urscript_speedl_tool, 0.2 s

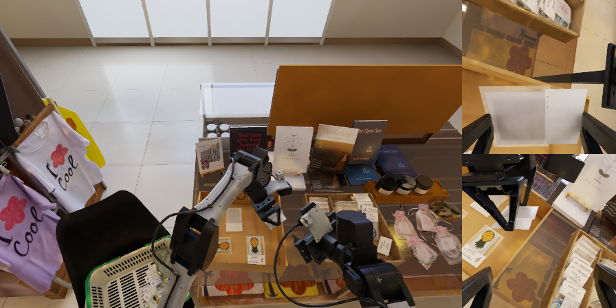R 223 640 302, -24 65 72, 79 -29 53, 88. L 146 725 390, 54 80 -26, 22 -43 -87, 78. Camera 876, 1 74 67, 100 -2 0

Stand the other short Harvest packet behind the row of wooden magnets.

speedl(in_tool([-0.032, -0.048, 0.018, -0.01, 0.24, -0.14]), a=5) # right
rq_move(27) # right
speedl(in_tool([0.048, 0.068, 0.038, -0.29, 0.10, -0.17]), a=5) # left
rq_move(68) # left
